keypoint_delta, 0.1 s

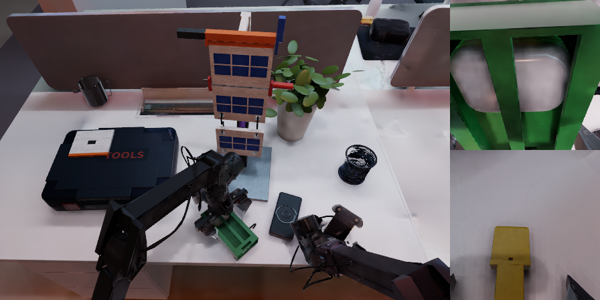R 299 801 313, 60 60 52, 71 -10 -70, 79. L -16 769 329, 15 96 -21, 77 2 64, 78. Camera 815, -3 79 61, 100 3 0

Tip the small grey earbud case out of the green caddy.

R497493497499499505507496496 L489465497471499477535502529
